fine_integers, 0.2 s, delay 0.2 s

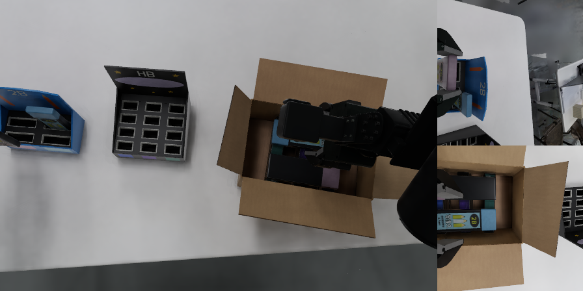R 501 -134 146, 25 25 -94, 96 -18 21, 55. L 500 389 200, 71 -6 -70, -9 -100 0, 45. Camera 326 28 803, 24 -1 -97, 0 -100 0
50148,-13363,14639,-23244,-19977,-5496,5459,50020,38877,20029,28608,-1316,12054,4497

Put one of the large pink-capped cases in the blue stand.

50372,-13375,13449,-23299,-20035,-5449,5404,50189,38853,18466,28607,-1284,12007,3218
